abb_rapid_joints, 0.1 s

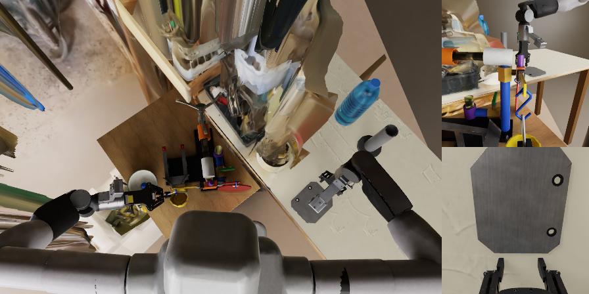R joints 13 83 -36 -110 -20 -18 71, 292 -376 13, 0 0 -100, 73 69 0, 48. L joints -37 84 96 -102 -54 -43 -42, 234 172 75, 16 -96 -24, -98 -18 7, 4. Camera 46 10 1223, 30 -1 -95, 3 -100 1
T_ROB_R: MoveAbsJ [12.9,82.8,-36.2,-109.6,-20.1,-18.0,70.6], vmax, fine, tool0;
T_ROB_R: g_MoveTo 47.9;
T_ROB_L: MoveAbsJ [-37.2,84.2,95.6,-101.8,-54.2,-42.6,-42.1], vmax, fine, tool0;
T_ROB_L: g_MoveTo 3.8;

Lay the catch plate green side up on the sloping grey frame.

T_ROB_R: MoveAbsJ [12.7,82.9,-36.4,-109.7,-20.0,-18.0,70.4], vmax, fine, tool0;
T_ROB_R: g_MoveTo 47.5;
T_ROB_L: g_MoveTo 0.0;
